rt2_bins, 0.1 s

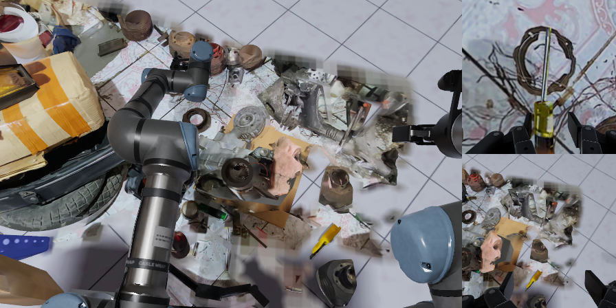R 373 -362 666, 44 -2 -90, 1 -100 3, 87. L 917 197 25, 25 21 -95, 96 11 27, 48. Camera 11 -25 1280, 43 3 -90, 8 -100 1

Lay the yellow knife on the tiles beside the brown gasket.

0 128 128 128 128 128 128 1 128 128 128 128 128 128 114
